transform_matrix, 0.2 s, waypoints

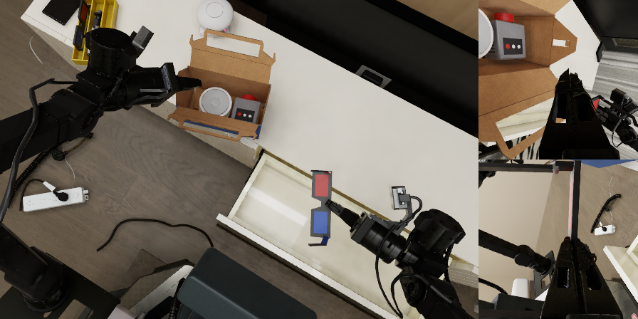R 396 -90 185, 11 98 -17, 24 -19 -95, 5. L 460 244 240, 65 -56 -51, 26 -47 84, 0. Camera 277 43 869, 15 9 -98, 51 -86 0
right matrix: 0.963 0.244 0.115 0.396 -0.068 -0.193 0.979 -0.090 0.261 -0.950 -0.170 0.185; gripper: 0.005
left matrix: 0.714 0.261 0.649 0.460 0.682 -0.470 -0.560 0.244 0.159 0.843 -0.514 0.240; gripper: 0.000

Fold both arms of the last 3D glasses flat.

right matrix: 0.969 0.195 0.151 0.389 -0.127 -0.132 0.983 -0.067 0.211 -0.972 -0.103 0.200; gripper: 0.000
left matrix: 0.719 0.233 0.655 0.455 0.683 -0.409 -0.605 0.210 0.127 0.882 -0.453 0.251
